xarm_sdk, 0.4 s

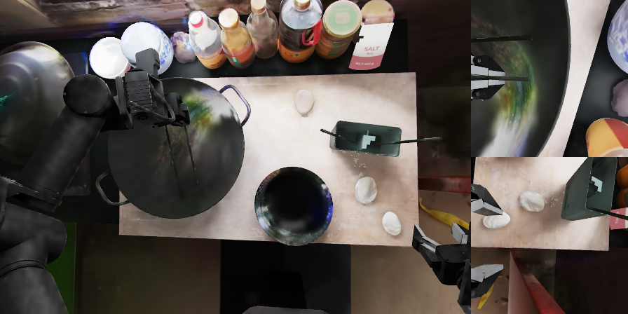R 162 -311 143, 46 4 -88, 9 -100 0, 68. L 416 265 76, -8 -11 -99, 24 -97 9, 5. Camera 280 12 871, 5 14 -99, 1 -99 -14
right.set_servo_cartesian([161.9, -310.5, 142.7, 180.0, -27.8, 5.0])
right.set_gripper_position(545)
left.set_servo_cartesian([415.6, 265.5, 75.6, 174.7, 5.8, 13.5])
left.set_gripper_position(42)

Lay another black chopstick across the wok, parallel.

right.set_servo_cartesian([161.8, -310.3, 142.7, 180.0, -27.8, 5.1])
right.set_gripper_position(543)
left.set_servo_cartesian([414.0, 265.4, 66.7, 174.7, 6.0, 13.4])
left.set_gripper_position(0)
